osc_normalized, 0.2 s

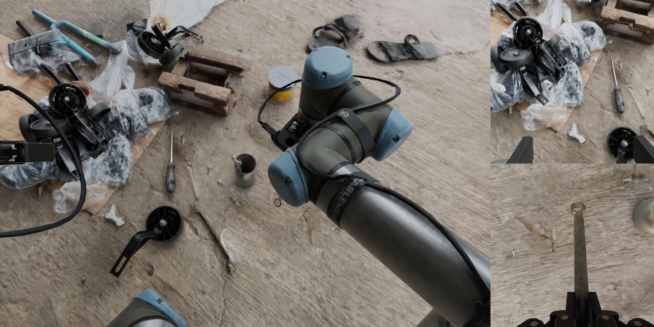R 457 -149 211, -3 -4 -100, 74 67 -5, 14. L 370 372 427, 48 2 -88, 0 -100 -2, 87. Camera 108 7 895, 45 -1 -89, -2 -100 0

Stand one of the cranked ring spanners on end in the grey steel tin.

[0.198, 0.253, 0.200, -0.230, -0.192, -0.022, 0.99, 0.000, 0.000, 0.000, 0.000, 0.000, 0.000, -1.00]
